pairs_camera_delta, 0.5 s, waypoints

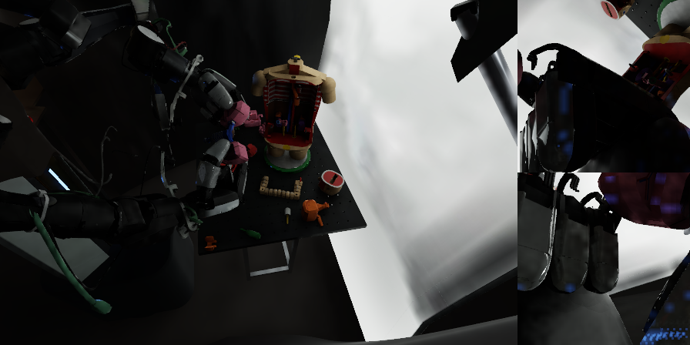R -52 -42 531, 76 -58 -30, -52 -26 -81, 41, tips 50 111 75, 54 47 80, 28 80 14, 41 79 -2, 54 79 -14. L -49 -136 562, 79 20 -58, 54 24 81, 39, tips 39 -107 75, 38 -41 77, 23 -73 15, 37 -72 0, 52 -72 -12. Camera 630, -2 -65 -76

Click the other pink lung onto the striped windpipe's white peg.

R: position x=+0 y=-1 z=-2 rotation rx=-0.1 ry=-0.1 rz=-0.6 grip=-16 thumb thumb_x=+0 thumb_y=+0 thumb_z=+0 | L: position x=-1 y=+11 z=-6 rotation rx=+0.1 ry=-0.6 rz=+1.2 grip=-16 thumb thumb_x=+0 thumb_y=+0 thumb_z=+0 index index_x=+0 index_y=+0 index_z=+0
